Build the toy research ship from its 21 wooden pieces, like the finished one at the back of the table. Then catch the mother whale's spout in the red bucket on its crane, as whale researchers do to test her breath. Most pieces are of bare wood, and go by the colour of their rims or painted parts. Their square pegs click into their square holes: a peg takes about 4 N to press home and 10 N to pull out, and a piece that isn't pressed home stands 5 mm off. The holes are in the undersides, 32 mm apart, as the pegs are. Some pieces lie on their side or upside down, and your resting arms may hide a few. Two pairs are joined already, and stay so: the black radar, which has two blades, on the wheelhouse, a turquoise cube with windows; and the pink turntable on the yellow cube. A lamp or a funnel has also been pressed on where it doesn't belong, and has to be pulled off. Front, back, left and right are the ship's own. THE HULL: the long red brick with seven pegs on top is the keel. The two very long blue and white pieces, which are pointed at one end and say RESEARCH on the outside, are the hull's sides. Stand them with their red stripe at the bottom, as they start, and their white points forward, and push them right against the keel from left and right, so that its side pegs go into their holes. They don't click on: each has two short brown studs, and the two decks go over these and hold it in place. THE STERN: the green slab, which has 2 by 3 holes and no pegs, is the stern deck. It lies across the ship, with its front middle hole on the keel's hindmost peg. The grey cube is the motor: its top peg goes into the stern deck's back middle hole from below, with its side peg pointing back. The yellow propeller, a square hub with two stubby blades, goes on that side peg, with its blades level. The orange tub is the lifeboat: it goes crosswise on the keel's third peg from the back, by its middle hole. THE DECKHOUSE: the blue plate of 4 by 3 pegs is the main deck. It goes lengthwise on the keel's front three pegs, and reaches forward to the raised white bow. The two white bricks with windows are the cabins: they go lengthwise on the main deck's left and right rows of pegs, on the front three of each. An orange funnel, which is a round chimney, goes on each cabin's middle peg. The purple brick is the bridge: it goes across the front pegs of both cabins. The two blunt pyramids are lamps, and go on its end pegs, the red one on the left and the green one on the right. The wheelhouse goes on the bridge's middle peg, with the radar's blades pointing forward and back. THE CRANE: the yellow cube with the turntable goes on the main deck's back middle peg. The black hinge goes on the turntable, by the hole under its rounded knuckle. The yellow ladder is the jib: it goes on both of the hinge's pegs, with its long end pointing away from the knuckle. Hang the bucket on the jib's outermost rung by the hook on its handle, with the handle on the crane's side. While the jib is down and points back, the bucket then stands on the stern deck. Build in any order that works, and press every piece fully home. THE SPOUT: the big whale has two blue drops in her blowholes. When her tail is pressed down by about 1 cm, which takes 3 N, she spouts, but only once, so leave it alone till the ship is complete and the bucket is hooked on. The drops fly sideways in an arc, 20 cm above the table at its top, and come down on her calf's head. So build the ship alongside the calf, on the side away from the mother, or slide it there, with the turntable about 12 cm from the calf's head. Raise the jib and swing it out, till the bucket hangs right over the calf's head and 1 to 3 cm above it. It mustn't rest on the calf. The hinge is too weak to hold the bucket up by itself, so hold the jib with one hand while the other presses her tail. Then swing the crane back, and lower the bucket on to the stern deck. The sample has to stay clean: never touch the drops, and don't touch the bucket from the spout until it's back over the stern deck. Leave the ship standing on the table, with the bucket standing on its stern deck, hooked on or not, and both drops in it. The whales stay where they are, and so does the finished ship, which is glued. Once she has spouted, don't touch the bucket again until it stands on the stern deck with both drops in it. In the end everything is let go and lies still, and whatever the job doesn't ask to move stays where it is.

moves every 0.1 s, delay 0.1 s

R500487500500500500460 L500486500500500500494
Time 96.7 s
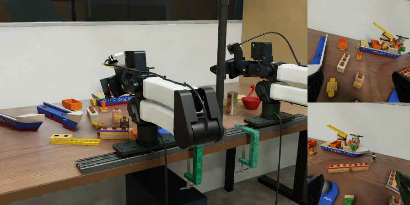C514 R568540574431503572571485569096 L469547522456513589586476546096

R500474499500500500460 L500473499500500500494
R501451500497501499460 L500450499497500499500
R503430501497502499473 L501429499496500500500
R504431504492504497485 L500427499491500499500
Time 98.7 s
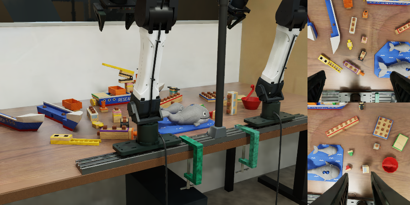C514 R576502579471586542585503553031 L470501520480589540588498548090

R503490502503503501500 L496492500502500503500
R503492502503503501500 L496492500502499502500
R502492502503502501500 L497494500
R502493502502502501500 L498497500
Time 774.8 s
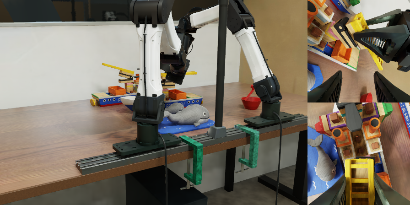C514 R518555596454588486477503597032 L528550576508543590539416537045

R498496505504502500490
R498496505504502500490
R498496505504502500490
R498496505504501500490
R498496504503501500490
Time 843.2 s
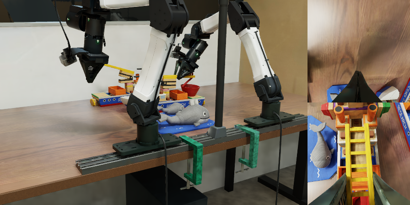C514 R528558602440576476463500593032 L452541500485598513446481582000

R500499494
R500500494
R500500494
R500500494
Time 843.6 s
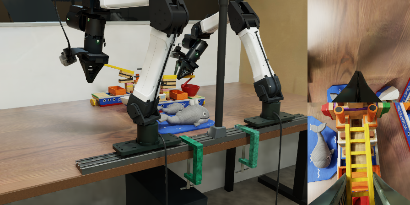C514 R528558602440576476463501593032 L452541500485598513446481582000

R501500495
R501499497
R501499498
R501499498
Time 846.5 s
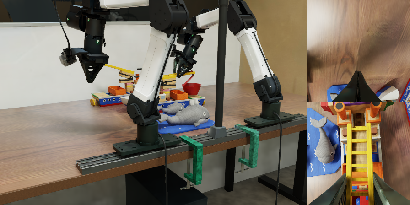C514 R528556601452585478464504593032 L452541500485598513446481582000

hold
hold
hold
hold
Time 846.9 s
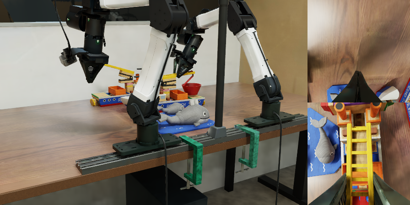C514 R528556601452585478464504593032 L452541500485598513446481582000

hold
hold
hold
hold
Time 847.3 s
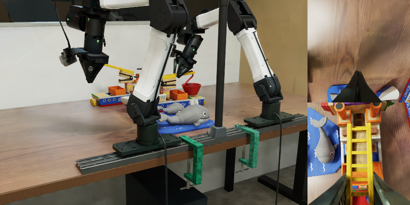C514 R528556601452585478464504593032 L452541500485598513446481582000

hold
R499501500
R499502500499500501500
R500502500498500502500
R500503500498500503500
R500503500498500503500
R500504498497500504500
R500504497496500504500
R501505497496500504500
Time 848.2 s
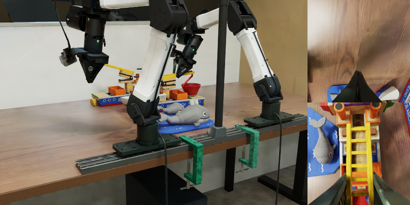C514 R528556601451585478463502593032 L452541500485598513446481582000

R501504496496500504500
R501504496496500504500
R501504496496500503500
R501503496496501502500
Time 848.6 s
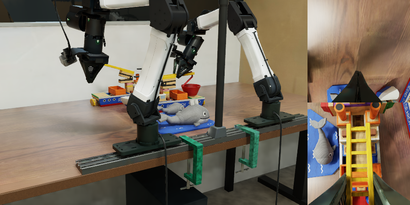C514 R528556601449583477463502593032 L452541500485598513446481582000

R501503496497501501500
R501502497
R502502498
R501501498
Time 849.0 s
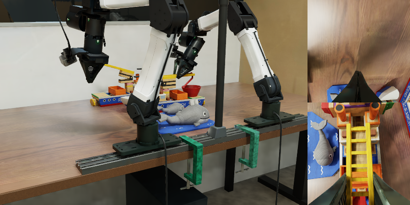C514 R528557601447581476463503593032 L452541500485598513446481582000

R501501498
R501501498
R501501498
R501501498
R501501498
hold
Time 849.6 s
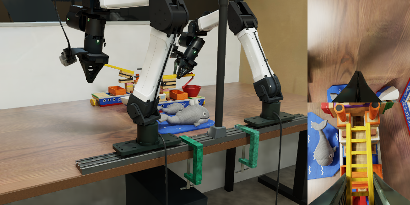C514 R528557601447581476464504593032 L452541500485598513446481582000

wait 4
R501501498500500499525
R501500499500500499525
R500498500501499500512
R499497501
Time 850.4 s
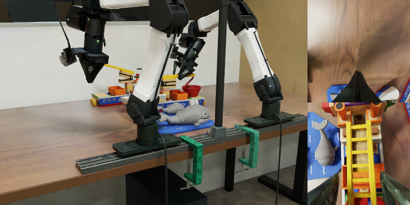C514 R528558601447581475464506593056 L452541500485598513446481582000

R499497501
R499497501
R499497502
R499497502
R501494503
R502491505
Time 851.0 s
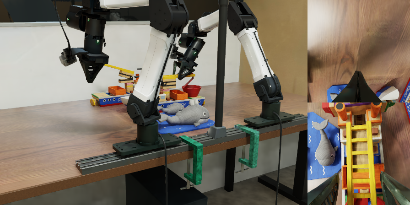C514 R528557601447581475464505593056 L452541500485598513446481582000

R504489506
R506489507
R508489509
R509489509
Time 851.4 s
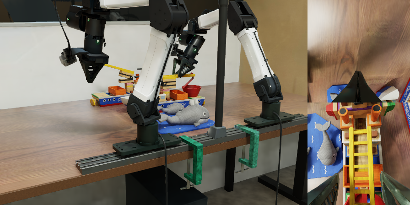C514 R528554600448581474462505592056 L452541500485598513446481582000

R512485512
R515482513
R521477511
R526474508
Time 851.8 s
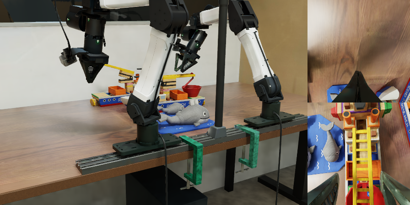C514 R532548601448582474462505592056 L452541500485598513446481582000

R531474499
R530473492504500502500
R527473487504500502500
R525480483
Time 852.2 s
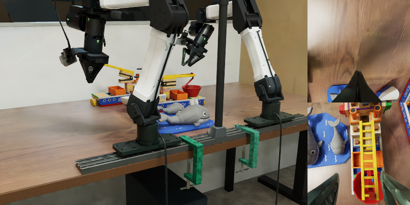C514 R540542600448582474463505593056 L452541500485598513446481582000

R522491484
R520497485
R517498488
R515497490
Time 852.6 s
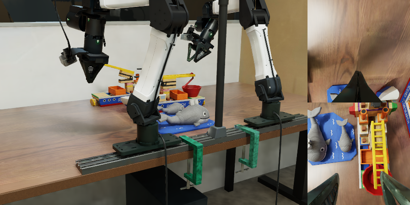C514 R545538595448582475462504592056 L452541500485598513446481582000

R514498491
R513498492
R513498492
R513498492
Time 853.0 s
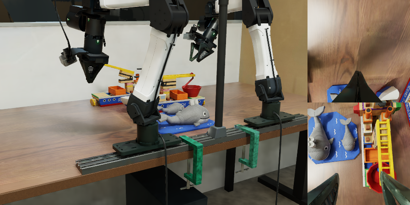C514 R547537593448582475462504592056 L452541500485598513446481582000

R512498492
R510499494
R509500496
R508500498
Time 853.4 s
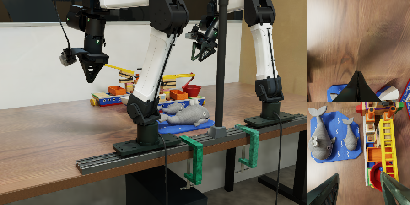C514 R549536591448582475461503592056 L452541500485598513446481582000

R507500499
R507500499
R507500499
R506500499
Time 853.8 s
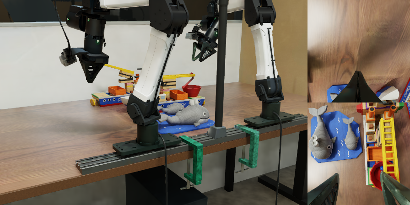C514 R549537591448582475462504592056 L452541500485598513446481582000

R503499498
hold
hold
hold
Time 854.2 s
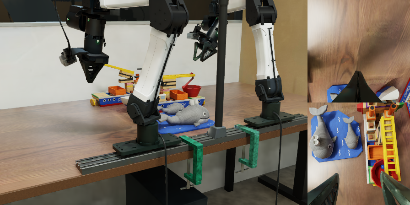C514 R550536590448582476463504593056 L452541500485598513446481582000

hold
hold
hold
hold
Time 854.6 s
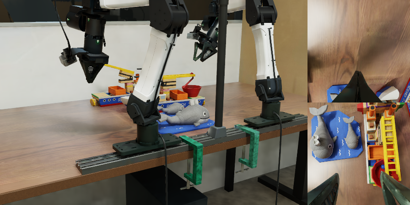C514 R550536590448582476463504593056 L452541500485598513446481582000

hold
hold
hold
hold
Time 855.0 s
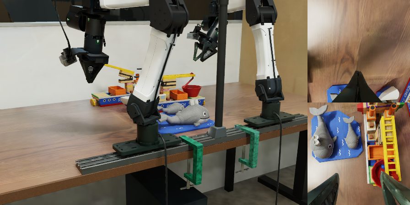C514 R550536590448582476463504593056 L452541500485598513446481582000

hold
hold
hold
hold
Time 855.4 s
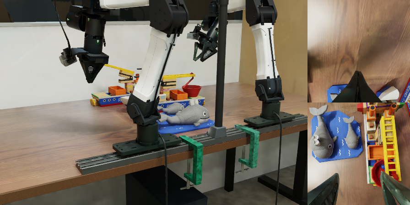C514 R550536590448582476463504593056 L452541500485598513446481582000

done
